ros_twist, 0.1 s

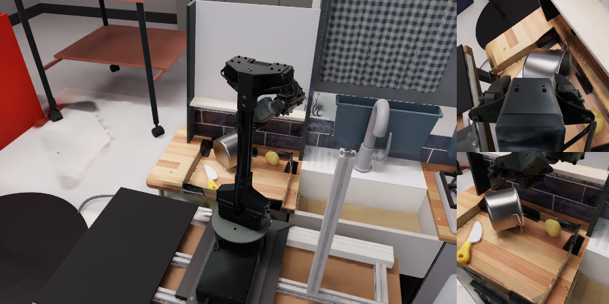R 270 64 134, 2 73 -69, 87 -35 -35, 52. Camera -472 -113 632, 76 23 -60, 29 -96 0

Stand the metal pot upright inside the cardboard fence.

twist: {linear: {x: 0.007, y: -0.026, z: -0.009}, angular: {x: 0.17, y: -0.06, z: 0.24}}
gripper: {position: 0.052}
